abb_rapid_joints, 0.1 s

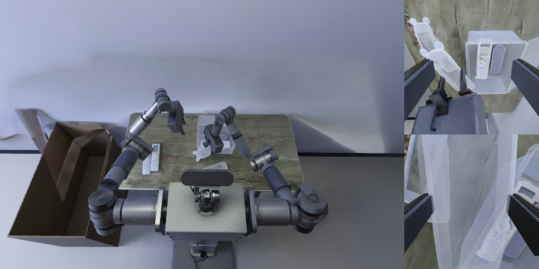R joints 157 -102 -117 -65 36 124 -69, 438 -33 155, -5 14 -99, 92 40 1, 60. L joints -149 -94 132 -93 -57 118 -160, 498 120 295, -1 -29 -96, 100 -3 0, 61. Camera -195 18 1370, 52 0 -86, 0 -100 1
T_ROB_R: MoveAbsJ [156.9,-102.4,-117.4,-64.6,36.2,124.3,-68.9], vmax, fine, tool0;
T_ROB_R: g_MoveTo 60.1;
T_ROB_L: MoveAbsJ [-149.3,-94.5,131.9,-92.9,-57.4,118.1,-159.7], vmax, fine, tool0;
T_ROB_L: g_MoveTo 61.3;

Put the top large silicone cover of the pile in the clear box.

T_ROB_R: MoveAbsJ [160.6,-101.8,-110.2,-52.0,27.1,117.6,-64.5], vmax, fine, tool0;
T_ROB_R: g_MoveTo 20.0;
T_ROB_L: g_MoveTo 61.4;
